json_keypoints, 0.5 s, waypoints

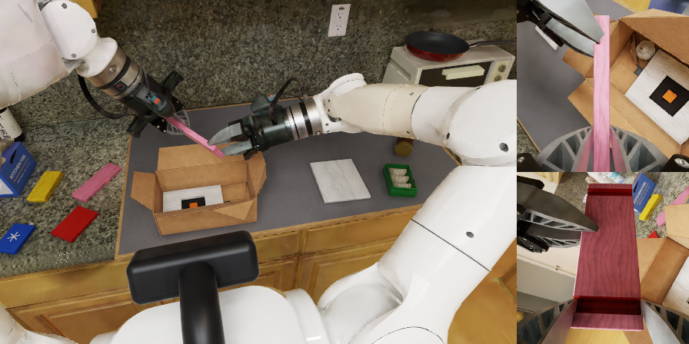R 420 -51 289, 8 95 -29, 43 -30 -85, 52. L 472 15 316, 20 -47 -86, -51 69 -51, 12. Camera -118 -31 735, 71 -14 -69, -19 -98 0
{"right": {"points": [410.1, -165.5, 323.3, 404.5, -40.4, 319.3, 435.6, -61.7, 257.9]}, "left": {"points": [448.2, 71.8, 419.0, 464.2, 25.9, 308.2, 480.6, 3.9, 324.2]}}

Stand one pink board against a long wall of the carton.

{"right": {"points": [412.4, -206.7, 333.4, 402.4, -78.7, 337.7, 441.8, -105.8, 259.5]}, "left": {"points": [447.4, 71.6, 419.0, 467.3, 21.8, 311.1, 477.5, 8.0, 321.3]}}
